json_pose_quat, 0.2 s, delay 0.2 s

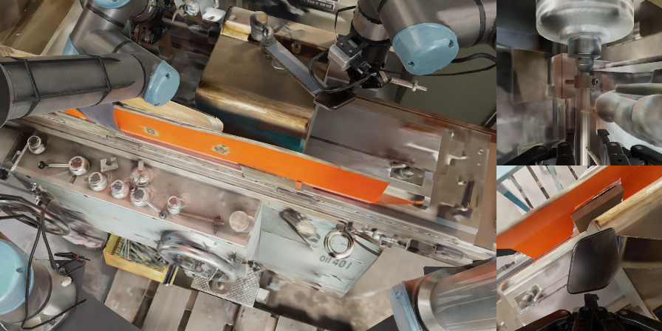R 389 -190 516, 0 0 -100, 76 65 0, 0. L 615 212 444, 52 -16 -84, 80 -25 54, 28. Camera -177 20 1315, 43 0 -90, 1 -100 1
{"right": {"position": [0.389, -0.190, 0.516], "rotation": [0.002, 0.418, 0.909, -0.002], "gripper": 0.000}, "left": {"position": [0.615, 0.212, 0.444], "rotation": [0.227, 0.773, 0.568, 0.171], "gripper": 0.028}}

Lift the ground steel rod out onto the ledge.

{"right": {"position": [0.388, -0.191, 0.510], "rotation": [0.000, 0.418, 0.909, -0.003]}, "left": {"position": [0.618, 0.211, 0.437], "rotation": [0.227, 0.773, 0.567, 0.170]}}
